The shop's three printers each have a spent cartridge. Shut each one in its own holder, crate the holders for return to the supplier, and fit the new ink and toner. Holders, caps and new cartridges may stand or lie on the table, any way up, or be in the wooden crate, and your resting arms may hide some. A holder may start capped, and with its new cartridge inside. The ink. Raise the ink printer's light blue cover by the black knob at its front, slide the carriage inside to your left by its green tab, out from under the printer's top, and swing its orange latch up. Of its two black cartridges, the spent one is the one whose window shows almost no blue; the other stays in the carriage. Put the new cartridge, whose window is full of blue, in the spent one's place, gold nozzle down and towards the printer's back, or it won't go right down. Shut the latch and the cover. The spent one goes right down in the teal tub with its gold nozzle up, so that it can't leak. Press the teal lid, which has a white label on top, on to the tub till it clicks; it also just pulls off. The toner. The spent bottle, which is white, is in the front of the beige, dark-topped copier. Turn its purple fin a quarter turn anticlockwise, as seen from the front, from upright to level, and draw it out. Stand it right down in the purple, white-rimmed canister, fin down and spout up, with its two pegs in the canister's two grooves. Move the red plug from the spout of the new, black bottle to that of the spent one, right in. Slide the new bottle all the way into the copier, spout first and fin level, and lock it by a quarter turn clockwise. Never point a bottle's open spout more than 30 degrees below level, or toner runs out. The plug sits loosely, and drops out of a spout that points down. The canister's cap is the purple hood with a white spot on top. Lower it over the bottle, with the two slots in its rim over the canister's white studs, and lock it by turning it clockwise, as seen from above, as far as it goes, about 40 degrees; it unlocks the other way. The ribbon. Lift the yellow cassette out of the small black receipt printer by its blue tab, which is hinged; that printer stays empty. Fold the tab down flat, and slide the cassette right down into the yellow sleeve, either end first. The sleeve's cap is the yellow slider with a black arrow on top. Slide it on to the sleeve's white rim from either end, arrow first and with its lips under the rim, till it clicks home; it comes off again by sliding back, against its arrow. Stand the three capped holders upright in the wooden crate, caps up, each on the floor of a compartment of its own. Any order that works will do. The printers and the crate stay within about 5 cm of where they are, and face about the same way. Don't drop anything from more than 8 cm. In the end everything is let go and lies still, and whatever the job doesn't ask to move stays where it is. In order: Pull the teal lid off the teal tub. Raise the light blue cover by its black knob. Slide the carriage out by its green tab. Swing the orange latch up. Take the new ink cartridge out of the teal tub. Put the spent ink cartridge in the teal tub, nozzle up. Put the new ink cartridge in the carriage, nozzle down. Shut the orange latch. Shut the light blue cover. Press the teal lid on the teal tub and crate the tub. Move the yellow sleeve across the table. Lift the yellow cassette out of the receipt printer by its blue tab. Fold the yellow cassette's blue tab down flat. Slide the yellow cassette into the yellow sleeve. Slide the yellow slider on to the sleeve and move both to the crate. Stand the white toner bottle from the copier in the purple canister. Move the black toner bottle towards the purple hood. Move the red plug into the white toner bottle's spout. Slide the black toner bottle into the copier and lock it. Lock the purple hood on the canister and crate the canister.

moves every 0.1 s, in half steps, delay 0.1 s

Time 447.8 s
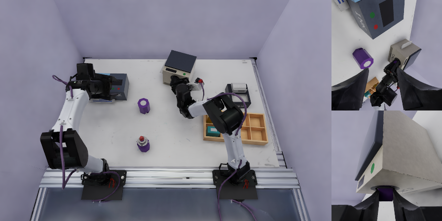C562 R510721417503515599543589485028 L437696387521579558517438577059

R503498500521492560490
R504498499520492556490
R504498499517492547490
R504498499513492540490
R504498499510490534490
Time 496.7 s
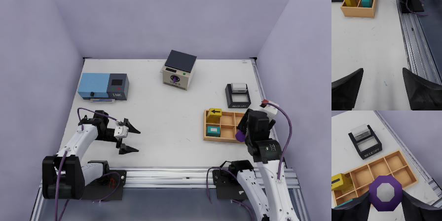C562 R591697337543554572586500449058 L467712324596528497497501400081

R518482516511506495490
R514482515510504496490
R511482512509504495490
R510482510509504495490
R510482510509504495490
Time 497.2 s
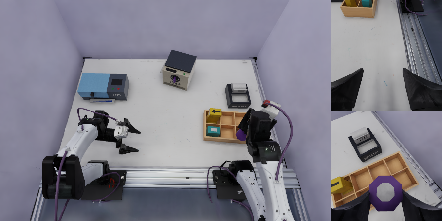C562 R592697338544552573586501448058 L467712324596528497497501400081

R510482510509504495490
R510482510507504496490
R510482507507504496490
R510482507507504496490
R508484506507504496490
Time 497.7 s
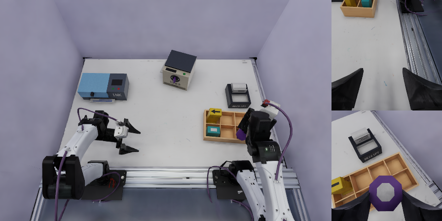C562 R592697338544551574586500449058 L467713324596528497497501400081

R507484507507504499490
R505486506506504500490
R503488506
R500490503
R499490501
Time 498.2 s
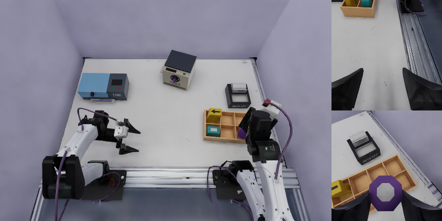C562 R594696339546550573585500447058 L467713324596528497497500400081

R499490501
R499490501
R499490501
R499490501
R499492501
R499492501
R497496500
